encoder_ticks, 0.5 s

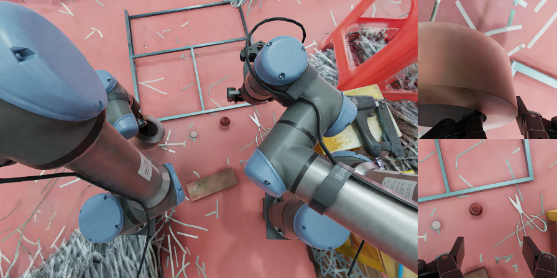R joints -37 -70 -135 -58 81 50, 345 -103 346, 21 1 -98, 3 -100 0, 64. L joints -61 -106 -148 -18 88 -99, 351 297 121, 0 -4 -100, 80 60 -3, 36. Camera 77 5 945, 23 1 -97, 3 -100 0
1625,1256,514,1390,2965,2615,64,1348,845,366,1846,3049,917,36

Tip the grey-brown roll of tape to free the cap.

1695,1016,511,1581,3019,2691,56,1698,741,507,1625,2780,1412,0
